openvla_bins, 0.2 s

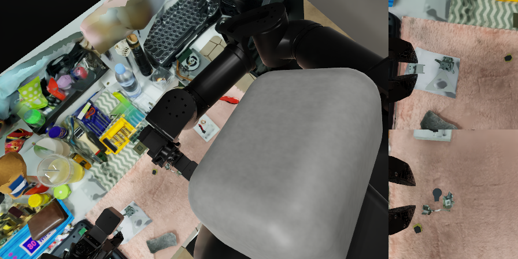R -82 85 834, 0 22 98, -64 75 -17, 34. L -241 312 777, 10 8 99, 80 58 -13, 18. Camera 886, 0 -22 -97

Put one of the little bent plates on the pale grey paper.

132 132 130 128 129 132 96 128 130 137 129 128 129 0
